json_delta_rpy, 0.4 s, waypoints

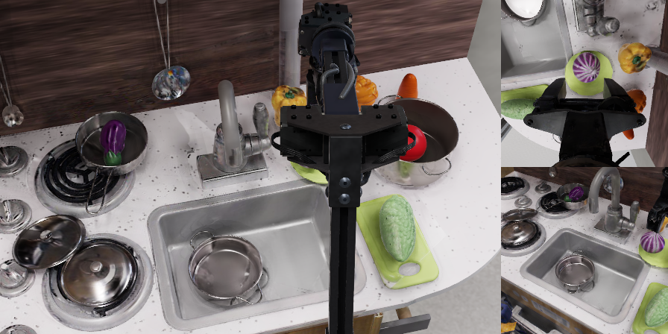R 390 -85 169, 3 1 -100, 99 -10 2, 49. Camera -276 138 937, 61 -12 -78, -20 -98 0

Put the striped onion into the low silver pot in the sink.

{"arm": {"position": {"x": 3.6, "y": 6.5, "z": -19.6}, "rotation": {"roll": 0.0, "pitch": 1.5, "yaw": -12.0}, "grip": 1.00}}
